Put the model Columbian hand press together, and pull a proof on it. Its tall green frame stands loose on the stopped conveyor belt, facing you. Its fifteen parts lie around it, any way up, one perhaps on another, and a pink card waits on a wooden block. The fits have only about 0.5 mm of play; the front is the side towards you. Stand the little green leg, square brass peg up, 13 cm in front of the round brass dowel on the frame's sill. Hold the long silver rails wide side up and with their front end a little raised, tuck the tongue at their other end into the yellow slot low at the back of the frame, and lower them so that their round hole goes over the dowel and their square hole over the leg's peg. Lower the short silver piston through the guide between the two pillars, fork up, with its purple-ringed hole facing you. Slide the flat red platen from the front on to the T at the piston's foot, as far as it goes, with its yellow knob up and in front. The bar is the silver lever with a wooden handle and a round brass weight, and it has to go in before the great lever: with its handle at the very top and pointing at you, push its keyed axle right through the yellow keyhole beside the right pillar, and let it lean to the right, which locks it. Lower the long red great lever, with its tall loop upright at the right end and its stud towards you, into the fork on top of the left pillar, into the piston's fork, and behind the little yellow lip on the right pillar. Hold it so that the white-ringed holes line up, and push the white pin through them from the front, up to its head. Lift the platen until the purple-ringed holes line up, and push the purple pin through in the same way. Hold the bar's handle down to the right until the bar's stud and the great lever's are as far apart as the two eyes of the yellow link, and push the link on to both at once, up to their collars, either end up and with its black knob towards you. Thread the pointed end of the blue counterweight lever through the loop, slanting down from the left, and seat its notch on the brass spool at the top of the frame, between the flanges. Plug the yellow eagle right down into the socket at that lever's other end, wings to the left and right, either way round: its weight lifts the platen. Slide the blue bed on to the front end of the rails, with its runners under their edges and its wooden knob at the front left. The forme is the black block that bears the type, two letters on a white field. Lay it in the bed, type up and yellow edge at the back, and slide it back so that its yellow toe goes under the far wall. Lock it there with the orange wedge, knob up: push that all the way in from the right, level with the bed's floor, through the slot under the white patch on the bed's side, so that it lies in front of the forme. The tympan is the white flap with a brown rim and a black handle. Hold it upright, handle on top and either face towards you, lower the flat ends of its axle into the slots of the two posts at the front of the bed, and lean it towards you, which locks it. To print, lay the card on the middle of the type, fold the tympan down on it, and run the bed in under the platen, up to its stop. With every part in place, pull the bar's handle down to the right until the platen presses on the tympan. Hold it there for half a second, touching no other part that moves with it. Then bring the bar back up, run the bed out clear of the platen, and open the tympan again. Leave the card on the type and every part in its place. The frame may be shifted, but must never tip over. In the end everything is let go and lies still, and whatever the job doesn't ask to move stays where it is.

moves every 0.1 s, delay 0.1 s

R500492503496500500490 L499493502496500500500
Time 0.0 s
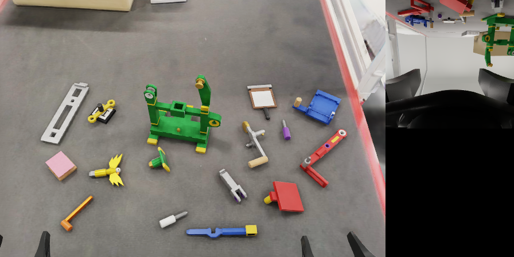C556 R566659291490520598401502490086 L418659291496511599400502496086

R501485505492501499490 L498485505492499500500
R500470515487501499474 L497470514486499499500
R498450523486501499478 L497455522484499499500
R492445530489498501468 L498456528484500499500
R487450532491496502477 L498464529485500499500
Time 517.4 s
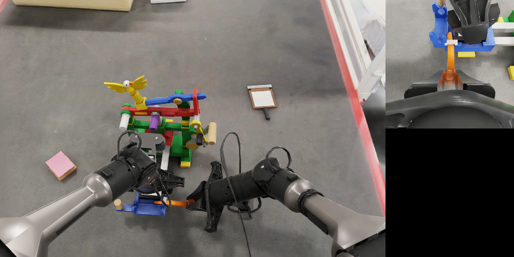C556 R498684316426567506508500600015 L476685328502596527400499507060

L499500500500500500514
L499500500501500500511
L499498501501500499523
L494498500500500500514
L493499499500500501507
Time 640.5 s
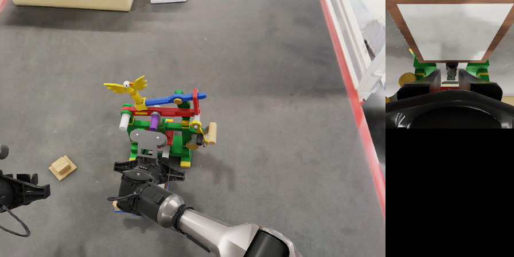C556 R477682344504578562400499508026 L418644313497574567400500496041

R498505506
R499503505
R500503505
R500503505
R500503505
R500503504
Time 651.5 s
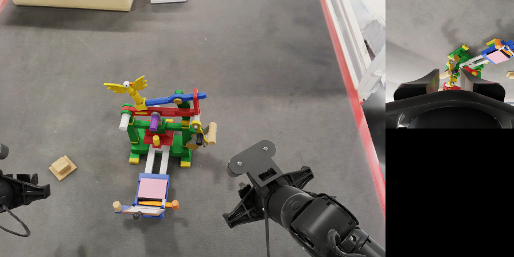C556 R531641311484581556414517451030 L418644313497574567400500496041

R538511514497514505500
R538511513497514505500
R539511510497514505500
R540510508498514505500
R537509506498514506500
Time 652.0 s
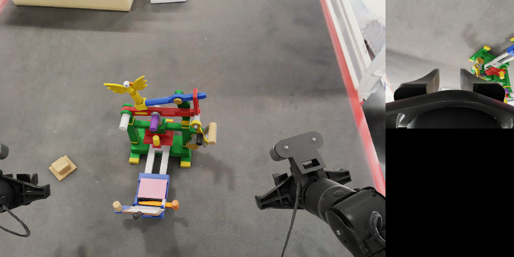C556 R546642315489581558406510468030 L418644313497574567400500496041

R538508504499514506500
R536507502500514506500
R533507501500513505500
R523507501500509504500
R518508501499507504500
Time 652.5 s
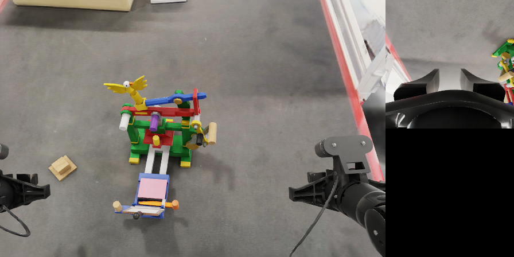C556 R563641314496579561401504489030 L418644313497574567400500496041

R516509502499507504500
R514510502499507504500
R512510502499506503500
R509510502499504503500
R508509503498504503500
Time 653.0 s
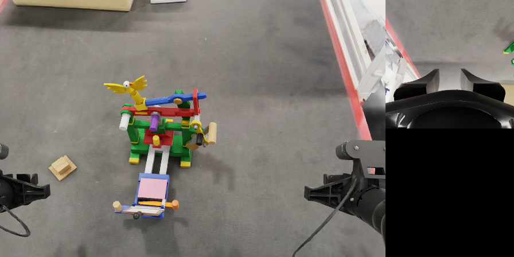C556 R570642313500578562400501498030 L418644313497574567400500496041

R507509503498504503500
R507509503499504503500
R506509503499503503500
R504509504498502503500
R501509504498501503500
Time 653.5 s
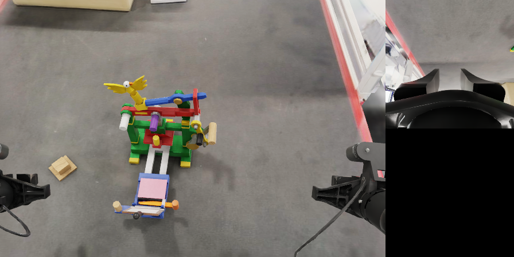C556 R573642312502578562400500502030 L418644313497574567400500496041

R499508505
R498508505
R498508505
R498508505
R498508504
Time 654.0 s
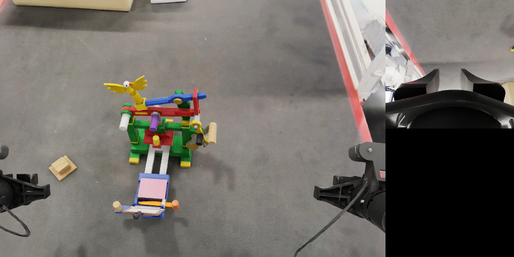C556 R573642312501578562400499503030 L418644313497574567400500496041

R499507503
R499505502
R500503501
hold
hold
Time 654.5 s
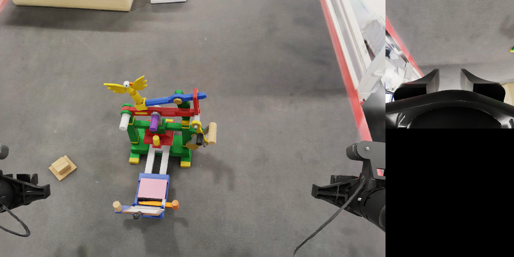C556 R573644313500579561400498503030 L418644313497574567400500496041

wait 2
R490500501500496497500
R480500503499491495500
R467501504499486493500
R461500504499484492500
R467497503500487494500
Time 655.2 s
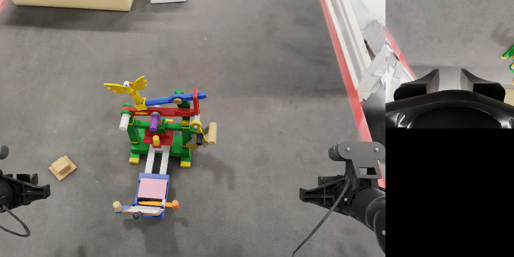C556 R566646314497581559400503492030 L418644313497574567400500496041

R466496502501487494500
R463496500501486493500
R466496499501487493500
R466495497502486493500
R465495495502486492500
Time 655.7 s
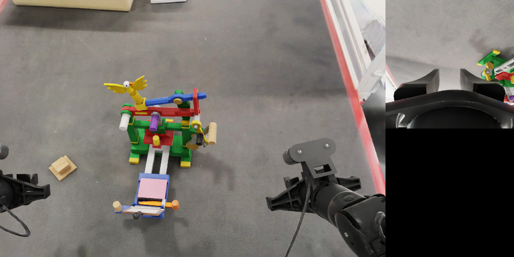C556 R550646315491581558405511470030 L418644313497574567400500496041

R467496494502487492500
R466495492503487493500
R466495490504487493500
R468494490504487493500
R467493488505487493500
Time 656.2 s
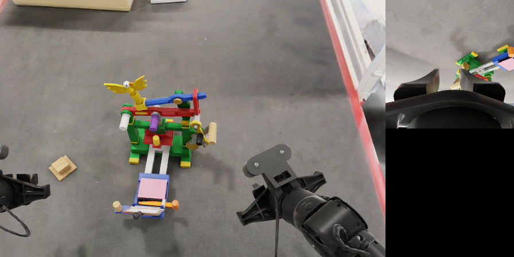C556 R534647312485581557415519451030 L418644313497574567400500496041

R466493486505487493500
R468493486505487494500
R468492485506487494500
R467490485507487494500
R469489486507488494500
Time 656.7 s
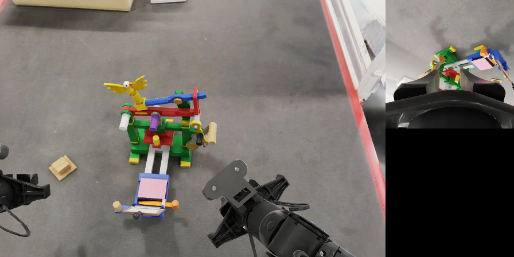C556 R517647306478580556429526435030 L418644313497574567400500496041

R468488487507487494500
R467488489507487493500
R468487490507487493500
R467488491507487493500
R466489492507487492500
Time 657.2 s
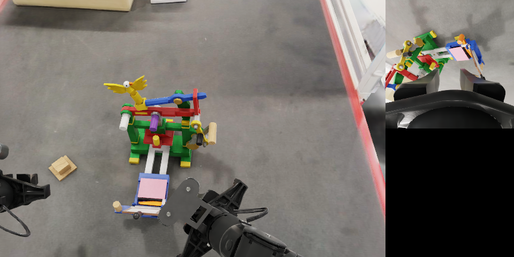C556 R500646300472579554445533423030 L418644313497574567400500496041

R467489493507487492500
R479489496507491494500
R484489496506493496500
R487489496505494497500
R487488497505494497500
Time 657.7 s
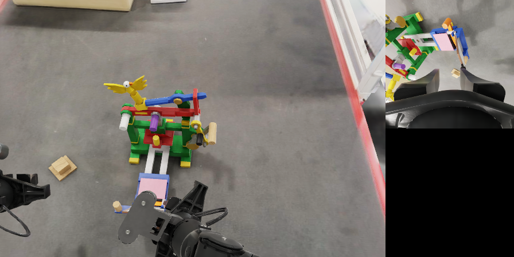C556 R486647298469580551460538417030 L418644313497574567400500496041

R489488497505495498500
R492487497504496499500
R495486497504497499500
R497485498504497500500
R498485498504497500500
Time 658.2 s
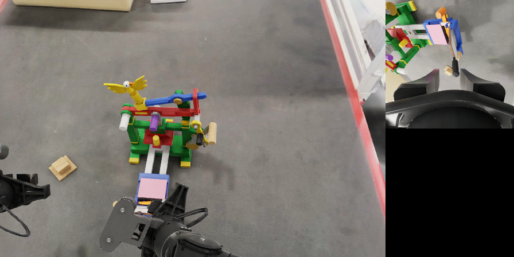C556 R479649296468580550468540414030 L418644313497574567400500496041

R498485498504498500500
R497484498504498500500
R499483498504498501500
R503483499504499501500
R505483500504500501500
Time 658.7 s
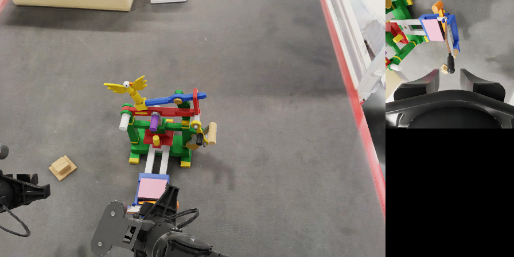C556 R476650296467581549471541413030 L418644313497574567400500496041

R505483500504500501500
R505483500504500501500
R506482500504500501500
R506484501504500501500
R506487501503501501500
R504491501
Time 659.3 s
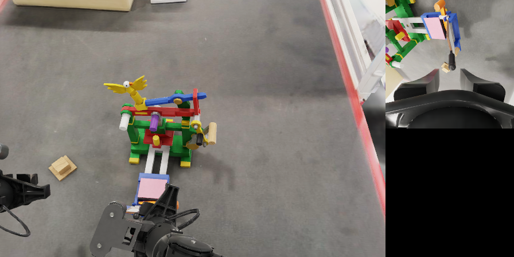C556 R477647295467580551472543414030 L418644313497574567400500496041

R502496500
hold
hold
hold
hold
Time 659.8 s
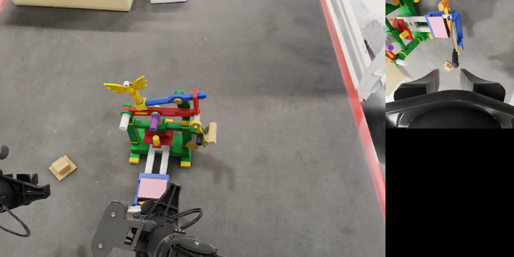C556 R477646295467579552471544415030 L418644313497574567400500496041

R496509503498500500500
R492518506496500500500
R487526509496500500500
R483532510496500500500
R485530513497499500495
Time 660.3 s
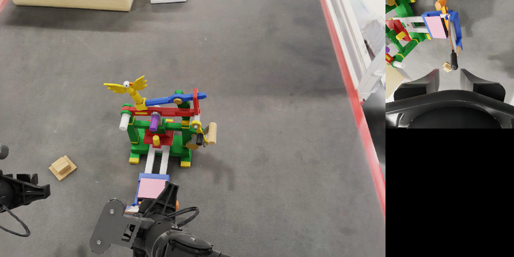C556 R475649297467580550470542414030 L418644313497574567400500496041

R487527515499500500495
R490513516495501505495
R491501516490503510495
R493493519485505515500
R493490521483506518500
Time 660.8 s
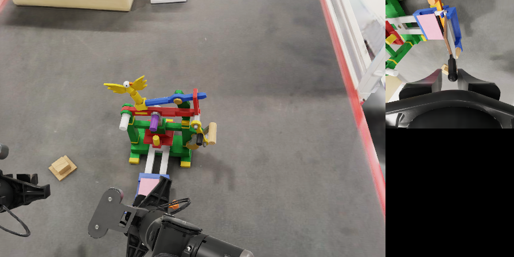C556 R472655303463581546466534412022 L418644313497574567400500496041

R495492522481507517500
R497495522481508516500
R496496522480509516500
R496496522480510516500
R496496522480512516500
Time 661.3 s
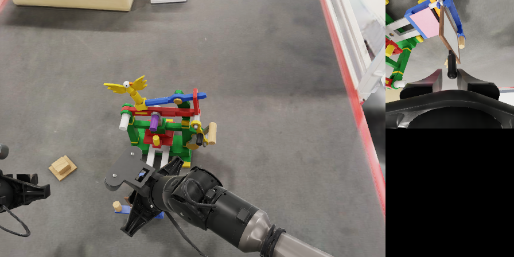C556 R472652312452582532451505413021 L418644313497574567400500496041

R496497522479513516500
R496500523479514514500
R497501523480514513500
R496500515485510510500
R497502512489509509500
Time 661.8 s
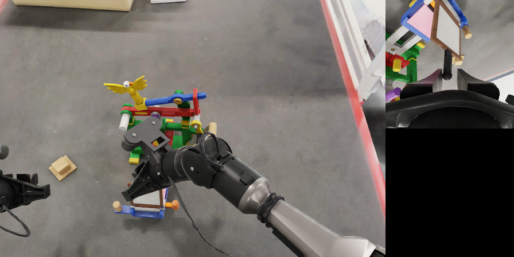C556 R473653322445581522437478425021 L418644313497574567400500496041

R497502509492509509500
R497502510493509509500
R497502510494509508500
R497503509494509508500
R497502508495508507500
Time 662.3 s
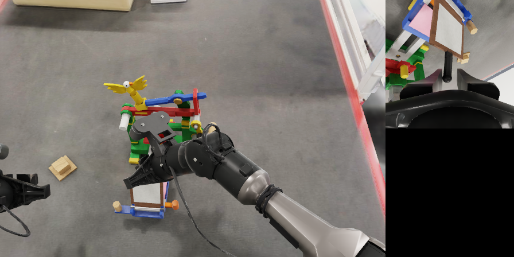C556 R474656326444580523431470434021 L418644313497574567400500496041

R497502508496510508500
R498501509497512508500
R499500509497512508500
R498498506498508507500
R496495502499505506500
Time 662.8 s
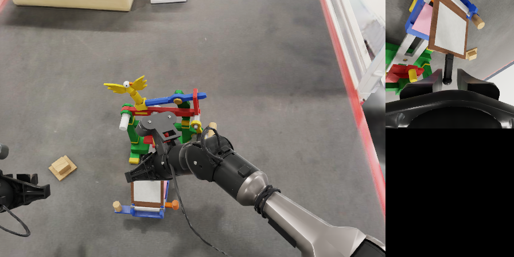C556 R475658329444579527425467442021 L418644313497574567400500496041

R496494501499503505500
R496494500499502505500
R495493499499502505500
R496494499499501505500
R497495499499501504500
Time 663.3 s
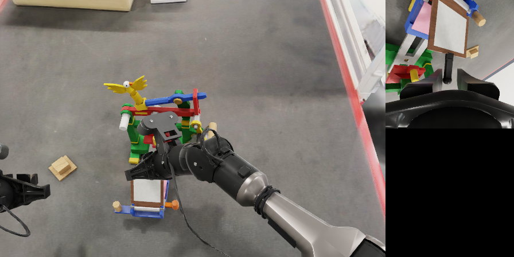C556 R474658330443577528424465445021 L418644313497574567400500496041

R498495499
R499496500
R500497501
R500498501
R500498501
